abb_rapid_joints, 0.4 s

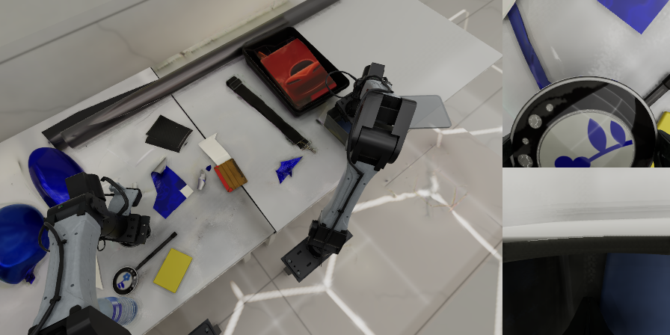R joints -57 121 85 -36 -9 38, 273 -606 16, 29 -18 -94, -95 4 -30, 0. L joints -10 100 76 -61 3 31, 328 159 90, 7 -7 -99, -66 -75 0, 82. Camera 9 0 810, 35 -26 -90, -60 -80 0
T_ROB_R: MoveAbsJ [-57.1,121.2,85.2,-36.0,-8.8,38.0], vmax, fine, tool0;
T_ROB_R: g_MoveTo 0.0;
T_ROB_L: MoveAbsJ [-10.5,100.0,76.3,-61.5,3.2,30.7], vmax, fine, tool0;
T_ROB_L: g_MoveTo 82.5;

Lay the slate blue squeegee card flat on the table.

T_ROB_R: MoveAbsJ [-55.9,122.2,86.9,-33.5,-9.8,38.8], vmax, fine, tool0;
T_ROB_R: g_MoveTo 16.0;
T_ROB_L: MoveAbsJ [-23.2,72.5,52.3,-64.3,1.4,17.2], vmax, fine, tool0;
T_ROB_L: g_MoveTo 70.9;
